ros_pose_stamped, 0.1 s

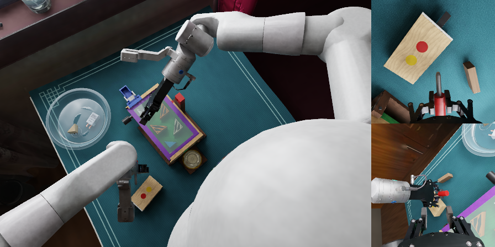R 367 47 208, -27 82 -51, 63 -25 -74, 33. L 269 164 58, 1 4 -100, 47 88 4, 18. Camera 124 56 916, 22 -14 -97, -52 -86 0
right_pose: {position: {x: 0.3667, y: 0.0472, z: 0.2085}, orientation: {x: -0.790, y: -0.363, z: -0.056, w: 0.492}}
right_gripper: {position: 0.0328}
left_pose: {position: {x: 0.2692, y: 0.1638, z: 0.0583}, orientation: {x: 0.240, y: 0.970, z: 0.019, w: 0.000}}
left_gripper: {position: 0.0176}

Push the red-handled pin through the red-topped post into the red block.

right_pose: {position: {x: 0.3620, y: 0.0476, z: 0.2109}, orientation: {x: -0.760, y: -0.402, z: -0.072, w: 0.505}}
right_gripper: {position: 0.0319}
left_pose: {position: {x: 0.2751, y: 0.1532, z: 0.0834}, orientation: {x: 0.282, y: 0.959, z: -0.022, w: 0.017}}
left_gripper: {position: 0.0028}
